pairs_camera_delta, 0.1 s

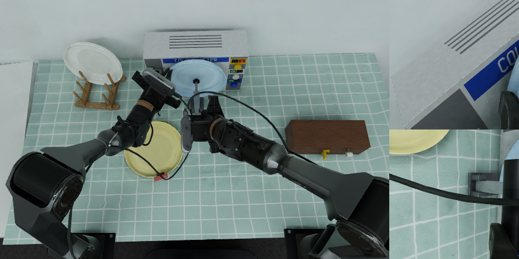R 29 -30 772, -24 -25 94, -2 -97 -26, 18. L -76 -159 806, 35 -77 53, 80 54 26, 3. Camera 858, -2 -38 -92

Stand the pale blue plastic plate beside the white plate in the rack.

R: position x=-1 y=+2 z=+3 rotation rx=-0.3 ry=+0.0 rz=+0.0 grip=-18 | L: position x=-1 y=-1 z=+2 rotation rx=-0.5 ry=+0.1 rz=-0.4 grip=-3
